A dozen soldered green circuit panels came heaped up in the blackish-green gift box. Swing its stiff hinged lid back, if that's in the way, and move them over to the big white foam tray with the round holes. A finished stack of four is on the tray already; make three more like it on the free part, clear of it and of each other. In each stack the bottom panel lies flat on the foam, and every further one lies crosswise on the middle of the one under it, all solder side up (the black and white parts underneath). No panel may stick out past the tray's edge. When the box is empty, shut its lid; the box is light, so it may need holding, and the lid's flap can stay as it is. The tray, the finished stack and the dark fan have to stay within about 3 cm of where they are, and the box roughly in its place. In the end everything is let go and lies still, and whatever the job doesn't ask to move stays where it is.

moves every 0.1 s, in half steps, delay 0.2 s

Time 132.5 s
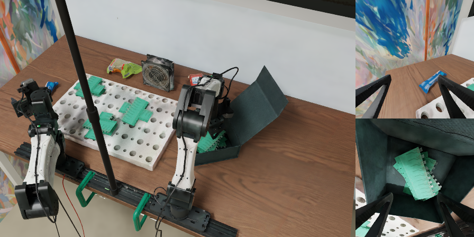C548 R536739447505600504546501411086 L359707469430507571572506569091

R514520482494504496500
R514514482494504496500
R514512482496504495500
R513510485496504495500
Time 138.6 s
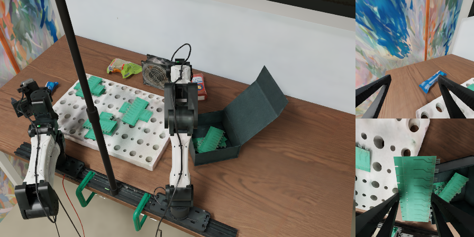C548 R506732461500600508600500501059 L359707469430507571572506569091

R428488539512444503490
R427486537512444503490
R427486537512446503490
R427486537513446505490
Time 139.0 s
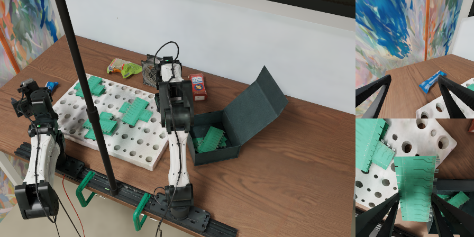C548 R497732465496599510597501525059 L359707469430507571572506569091

R427486537513446505490
R426486535515446504490
R424486536515444504490
R425486534514444502490
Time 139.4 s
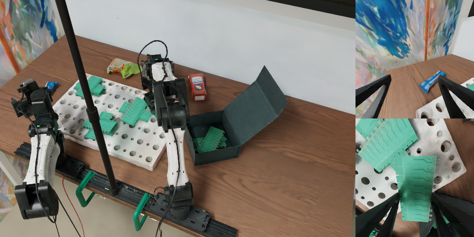C548 R485733470492599513584500554059 L359707469430507571572506569091

R424486532514446502490
R424488532516446501490
R423488534517446503490
R430500534514448502490
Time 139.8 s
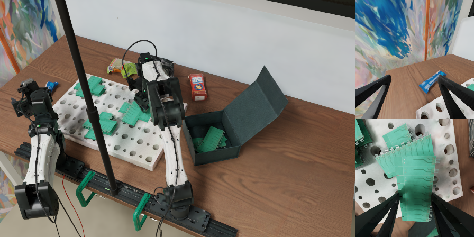C548 R474733474488598516566496575059 L359707469430507571572506569091

R438510532514454502490
R449512524512464503490
R464514517508476503490
R474512515504486505490
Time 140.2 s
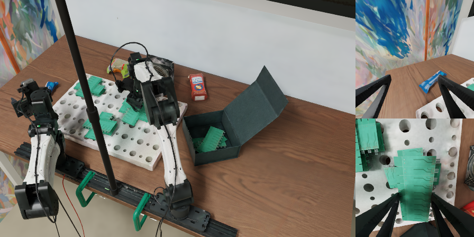C548 R465736479485597519546490588059 L359707469430507571572506569091

R481514511502492504490
R483512510502496504490
R482508509
R482506509
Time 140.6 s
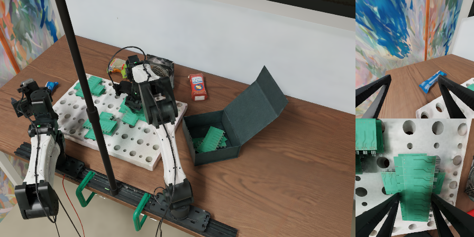C548 R463740481484597519540489591059 L359707469430507571572506569091

R483510506
R484514503
R486510502
R487504500
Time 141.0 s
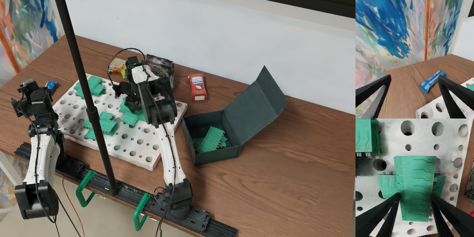C548 R462742482483596520540488591059 L359707469430507571572506569091

R488502499
R488502499
R488502499
R488500499
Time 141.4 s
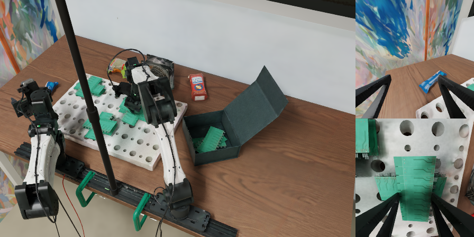C548 R462742482483596521540487591059 L359707469430507571572506569091

R490498498
R493498499
R496498500
hold
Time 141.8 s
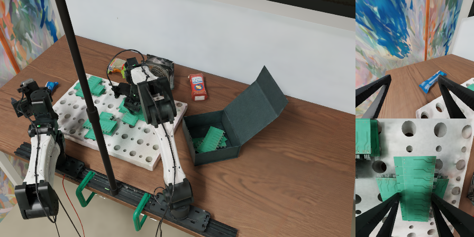C548 R461743482483596520539488591059 L359707469430507571572506569091

hold
hold
R500498500500500500533
R501498502500500500533
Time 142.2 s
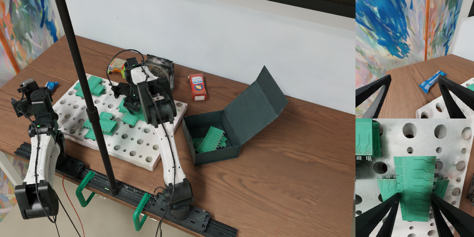C548 R460743482482596520539488591059 L359707469430507571572506569091

R501498502500500500518
hold
hold
hold
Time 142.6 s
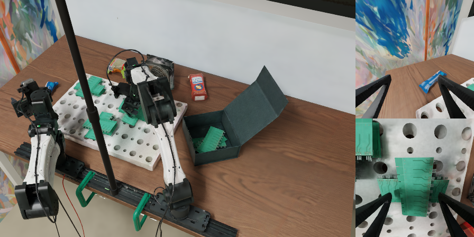C548 R460743482482596520539488591090 L359707469430507571572506569091

R503464501
R506430499
R521424497499516503500
R535430494498530505500
R552446484496544506500
R566446486499552507500
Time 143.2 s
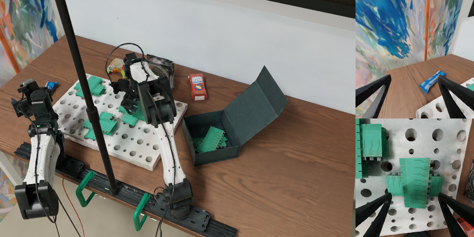C548 R461738480483597516541492591090 L359707469430507571572506569091

R577454481496558506500
R576468474494558505500
R577480470491558504500
R577482467490558503500
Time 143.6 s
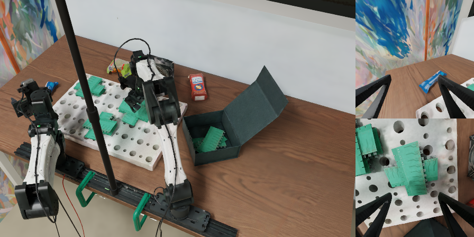C548 R469733478484597516561497579090 L359707469430507571572506569091

R577478467492560502500
R579476466494560501500
R579476466494560501500
R581478466493560499500
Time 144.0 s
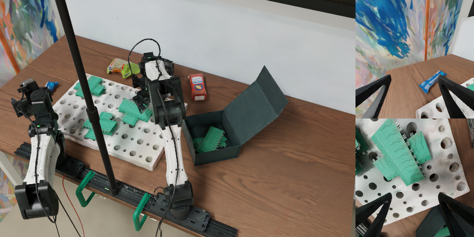C548 R478733474487598513580503560090 L359707469430507571572506569091

R581480466495560498500
R581482466495560498500
R581482466494560496500
R583482465496560495500
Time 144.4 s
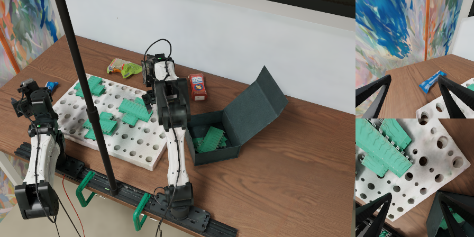C548 R488733470488599512593507535090 L359707469430507571572506569091

R582482463496560495500
R581482461495560494500
R581482461495560494500
R581484461495560494500
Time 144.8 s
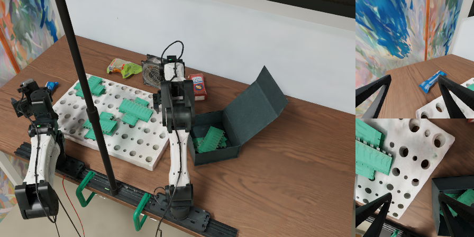C548 R498732466491599510599508507090 L359707469430507571572506569091

R581486461497560493500
R580486459496558491500
R579484457496558491495
R580484459496558491495
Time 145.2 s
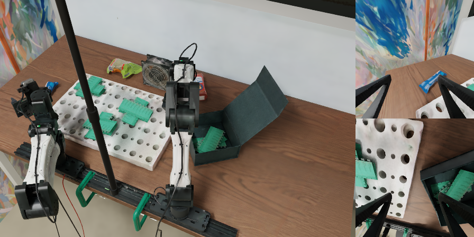C548 R508732462494599509597508478090 L359707469430507571572506569091

R582484458497560490500
R581486457497560490500
R579486456497560490500
R578486454497558490500
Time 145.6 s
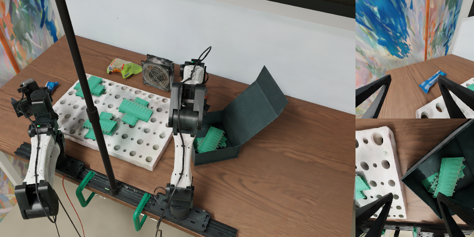C548 R519731458497600507588506452086 L359707469430507571572506569091

R578492454497558488500
R575498453497558488500
R566516457497554488500
R556526460497548488500
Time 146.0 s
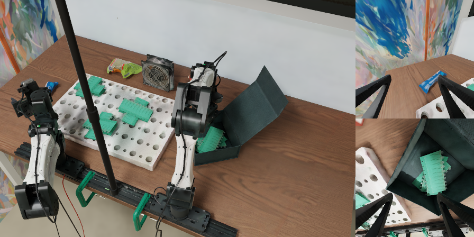C548 R529732454500600505571504429086 L359707469430507571572506569091

R546526467497538490500
R535526472497526490500
R527526478498516492500
R520526477497510493500
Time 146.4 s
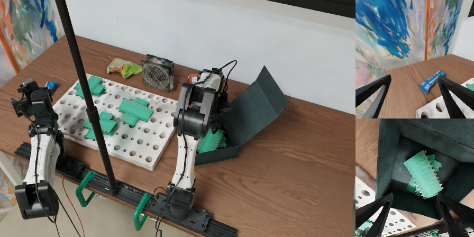C548 R535736451503600504554502416086 L359707469430507571572506569091

R520524477495508494500
R520524477495506494500
R518526478495506494500
R517528476493506495500
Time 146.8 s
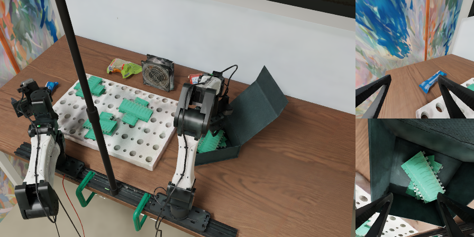C548 R536739451504600505552503414086 L359707469430507571572506569091

R517528476492506493500
R517524476492506493500
R517518476493504495500
R518514478493504495500
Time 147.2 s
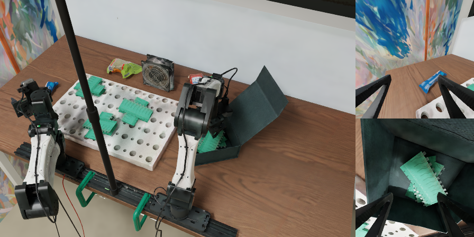C548 R536742451504600506551503414086 L359707469430507571572506569091

R518512478493504495500
R518512478493504495500
R516512479495504494500
R514510482495504494500
R510504489496502495500
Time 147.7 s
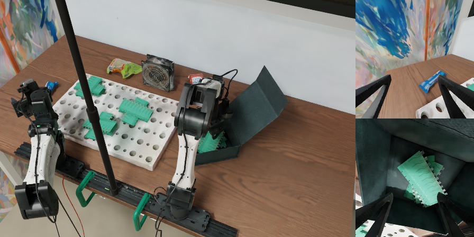C548 R537743450504600505551502414086 L359707469430507571572506569091

R507498497
R504498498
hold
hold
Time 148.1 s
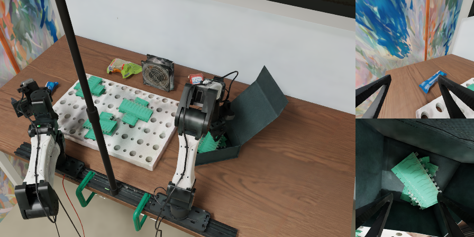C548 R538744448507600503550499413086 L359707469430507571572506569091

hold
R500500500501490502493
R502502499503480501493
R503504496504466503500
R502506495504456505500
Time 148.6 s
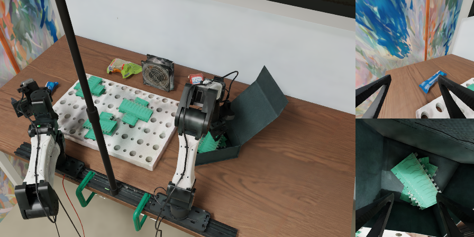C548 R538744448507600503550499413082 L359707469430507571572506569091

R500502496505448506500
R499500498508444507500
R496498502510442506500
R495498503512440507500
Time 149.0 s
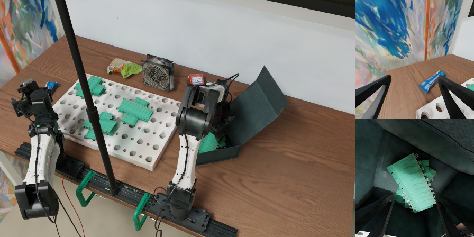C548 R540746446505600503565499424079 L359707469430507571572506569091

R493496503512440507500
R493494503514440506500
R492498506513456505500
R490502507511472504500
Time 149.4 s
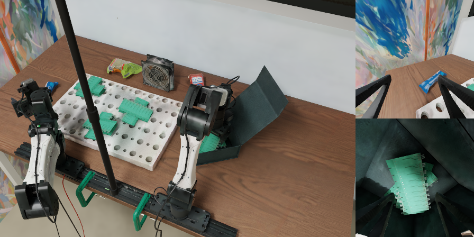C548 R542749445502600505582501443079 L359707469430507571572506569091

R489502510511484504500
R489504510509490505500
R488506508507492505500
R490510507506494504500
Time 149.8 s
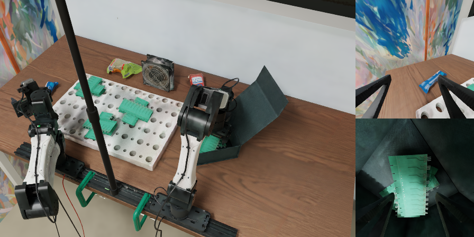C548 R542751445501600507589503454079 L359707469430507571572506569091

R489512505504494505500
R488510503503494505500
R488508503503494505500
R488506503503494505500
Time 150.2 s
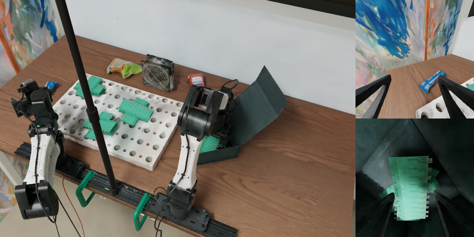C548 R542752445501600509589503455079 L359707469430507571572506569091

R488506503503494505500
R488506503503496505500
R488506503503496505500
R487504502503496505500
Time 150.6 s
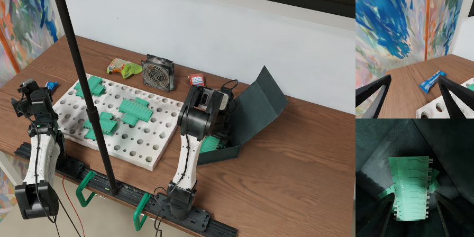C548 R542752445501600509589503455079 L359707469430507571572506569091

R492502502503496505500
R495500503
hold
hold
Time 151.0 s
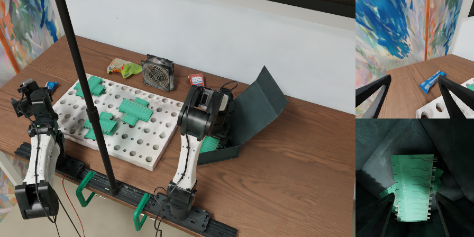C548 R541753445499599510590505457079 L359707469430507571572506569091

hold
hold
hold
R503500501499502498469
R503500501499502498469
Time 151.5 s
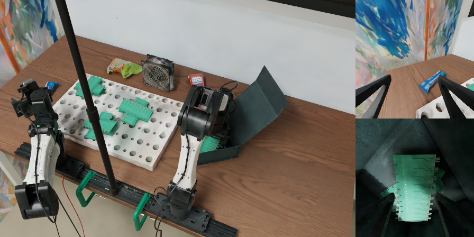C548 R540753445498599511590506457079 L359707469430507571572506569091

R503500501499502498486
R503498501499502498490
R503498501499502498490
R501498502500500500490
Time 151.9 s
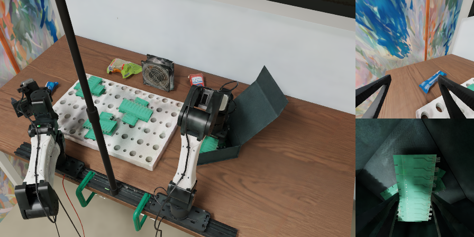C548 R540753445498599510590506457059 L359707469430507571572506569091

R499472503
R497444504
R494404510
R492370521511500495490
R463364524515500490490
R432378524515500490490
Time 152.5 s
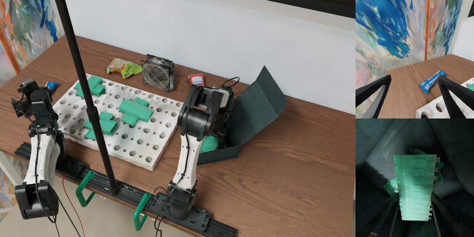C548 R539747443495600504590507457059 L359707469430507571572506569091

R410422512509500491490
R412454507507502492490
R420474499505504491490
R419484488503506492490
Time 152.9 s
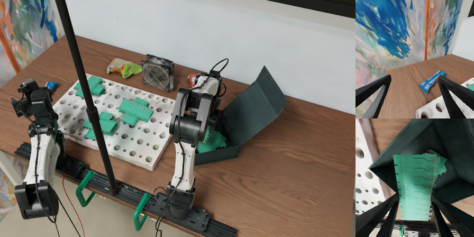C548 R528732446497600509591506460059 L359707469430507571572506569091

R418490482501506493490
R421490483501506493490
R421492487501508493490
R421494487503508492490
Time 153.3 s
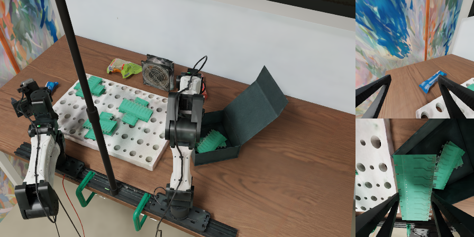C548 R513732445499600508592504461059 L359707469430507571572506569091

R422494486503508492490
R422496486503506492490
R423498488503506492490
R424502490503506492490
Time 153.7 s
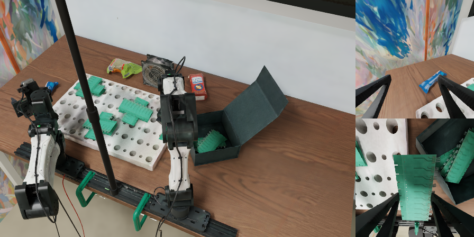C548 R499732444502600506592501462059 L359707469430507571572506569091

R425506492501508493490
R422510495501508493490
R423506501503508492490
R429514505505506493490
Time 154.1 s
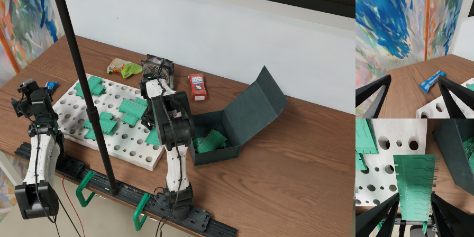C548 R485734442504600505593498462059 L359707469430507571572506569091

R441522506506506495490
R454526506506506495490
R462522505504506494490
R478510504504504494490
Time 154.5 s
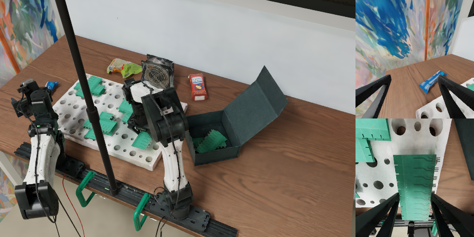C548 R473739441506600505592496462059 L359707469430507571572506569091

R487510506505504496490
R493510512508502498490
R495514509507500497490
R500518500
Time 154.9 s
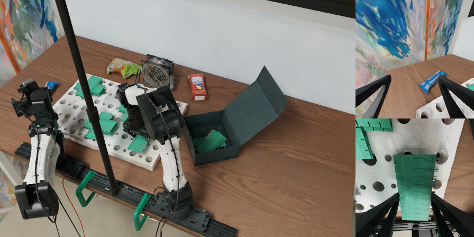C548 R470742441508600503592494460059 L359707469430507571572506569091

R503520492
R503522492
R502522490
R503520492
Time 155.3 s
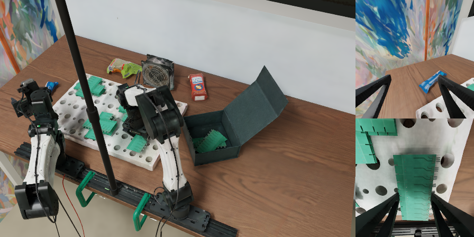C548 R469745443507600506591497459059 L359707469430507571572506569091

R505514491
R503508492
R503504492
R503504492
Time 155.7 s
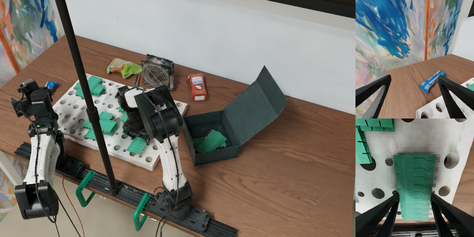C548 R469747443507600506591496459059 L359707469430507571572506569091

R504504494
R503504492
R502502495
hold
hold
